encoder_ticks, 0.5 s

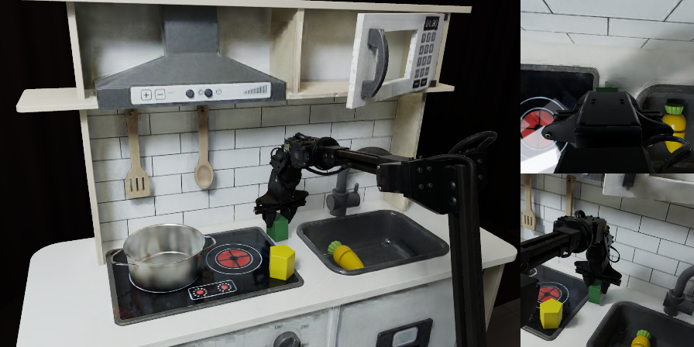R joints 1 19 -9 -4 59 2, 431 -2 40, 36 0 -93, -1 -100 0, 26. Camera -183 337 398, 84 -41 -36, -43 -90 3
2060,2262,1950,2008,2715,2075,26

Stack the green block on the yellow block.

2061,2256,1913,2012,2752,2066,0
